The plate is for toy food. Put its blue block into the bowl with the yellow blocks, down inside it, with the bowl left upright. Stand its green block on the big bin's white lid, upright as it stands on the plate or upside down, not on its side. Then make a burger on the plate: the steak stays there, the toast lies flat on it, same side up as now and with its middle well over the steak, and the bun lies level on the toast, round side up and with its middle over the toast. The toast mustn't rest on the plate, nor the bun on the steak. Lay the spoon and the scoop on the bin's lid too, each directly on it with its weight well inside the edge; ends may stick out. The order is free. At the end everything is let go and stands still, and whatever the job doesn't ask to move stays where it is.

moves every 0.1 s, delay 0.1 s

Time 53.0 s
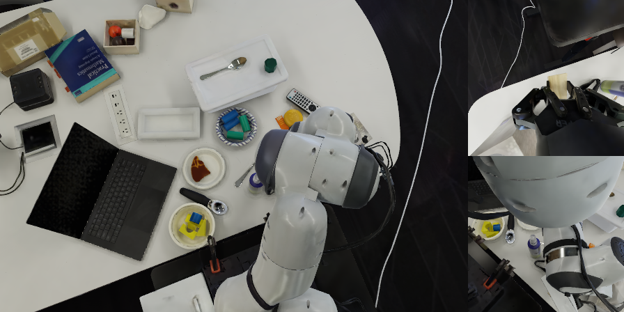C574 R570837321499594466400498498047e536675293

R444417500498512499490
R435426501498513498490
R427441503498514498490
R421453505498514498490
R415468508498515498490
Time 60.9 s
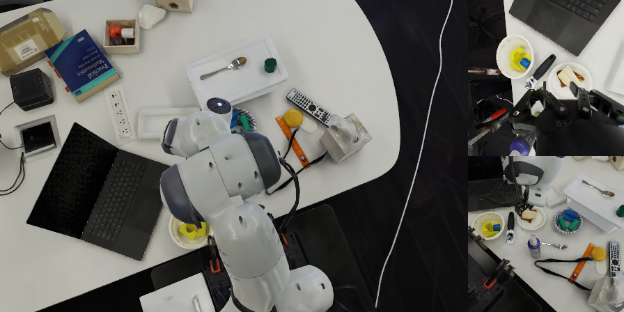C574 R473838330481593468478527594062e494677290

R507498471490542483500
R506501471490540484500
R503506475493530487500
R501511479495521491500
R500509488498513495500
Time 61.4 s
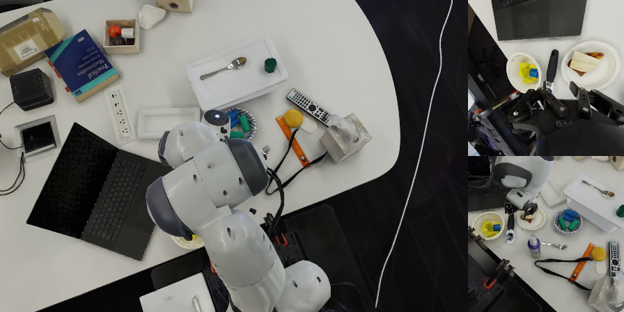C574 R475839319484593466530538588062e489676286

R502508496499507497500
R502506502500504498500
R502506504
R501506505
R501506504
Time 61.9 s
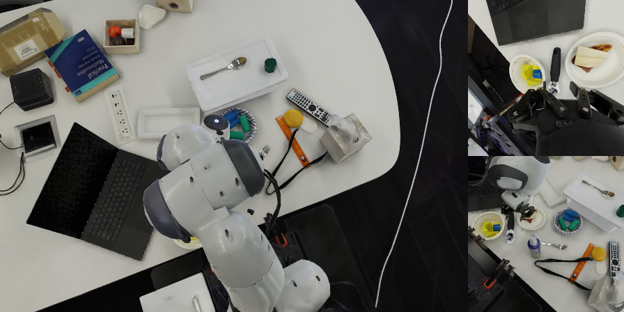C574 R475840316484592465538539584062e488676285

R501506504
R500505504
R499504504
R499502504
R499501503
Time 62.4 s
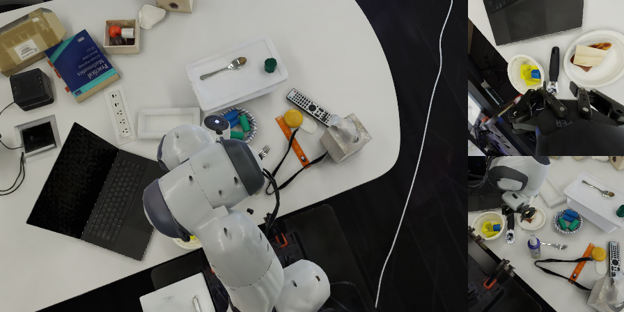C574 R476841317485593465539538584062e488676286

hold
hold
hold
hold
hold
R498507496500499501481
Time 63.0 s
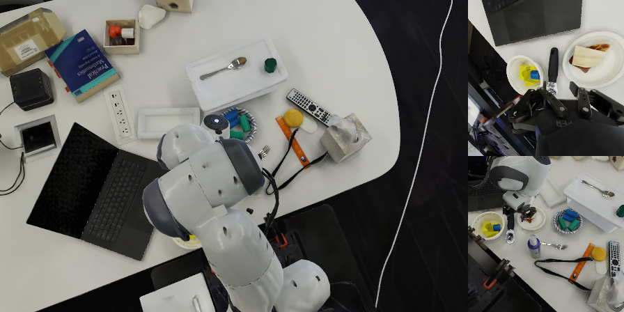C574 R476841317485593466539538584062e487677286

R496515493500499501481
R494523490500498501484
R493529489500497501494
R492532488501497501500
R492533489501497501500
